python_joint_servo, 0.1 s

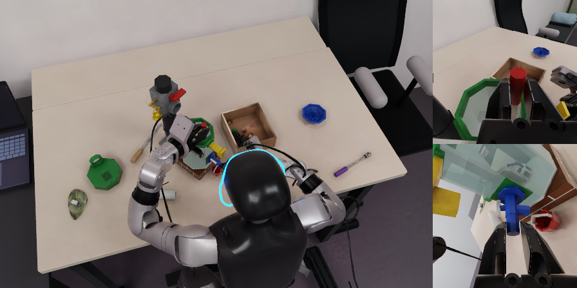R joints -19 -36 13 -17 101 46 -8, 270 -16 77, 51 82 -27, 32 -47 -83, 14. L joints -52 44 -2 -24 -61 64 -18, 327 25 221, 54 -80 -26, -83 -56 0, 15. Camera -237 159 1067, 50 -15 -85, -29 -96 0
right.servo_j([-0.333, -0.628, 0.224, -0.300, 1.765, 0.801, -0.132])
right.gripper.move(0.014)
left.servo_j([-0.906, 0.766, -0.038, -0.414, -1.066, 1.115, -0.307])
left.gripper.move(0.015)

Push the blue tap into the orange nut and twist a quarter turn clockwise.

right.servo_j([-0.322, -0.539, 0.156, -0.119, 1.861, 0.905, -0.014])
right.gripper.move(0.000)
left.gripper.move(0.000)
